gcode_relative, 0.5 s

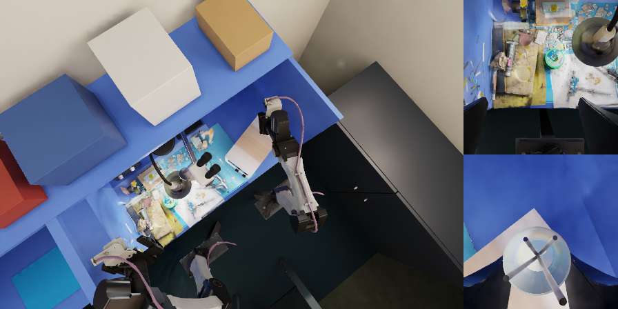R 322 -361 232, 73 -30 -62, -38 -92 0, 45. L 206 282 399, 77 -1 -64, 0 -100 1, 87. Camera 167 -63 1139, 13 -10 -99, -59 -81 0

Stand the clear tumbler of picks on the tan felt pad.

T1 G91 G1 X-2.7 Y0.3 Z7.4 A0.1 B0.0 C0.1 S34.8
